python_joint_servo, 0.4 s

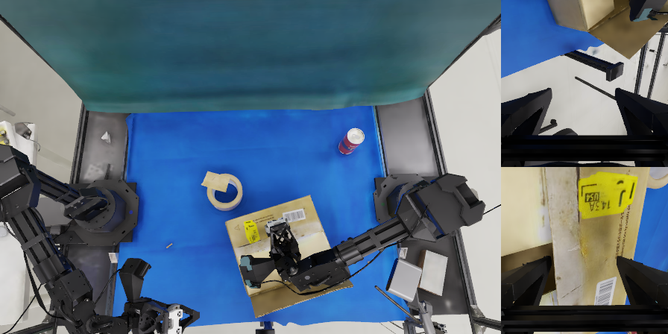R joints 26 18 5 -33 74 22, -85 -52 116, 51 16 -85, 81 25 53, 65. L joints -58 -8 19 39 60 -161, -259 167 247, 2 -68 -73, -1 -73 68, 64. Camera -143 20 1006, 27 0 -96, -2 -100 0
right.servo_j([0.460, 0.321, 0.091, -0.577, 1.298, 0.386])
right.gripper.move(0.065)
left.servo_j([-1.004, -0.142, 0.331, 0.687, 1.046, -2.805])
left.gripper.move(0.064)

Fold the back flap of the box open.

right.servo_j([0.443, 0.281, 0.055, -0.567, 1.364, 0.320])
left.gripper.move(0.065)
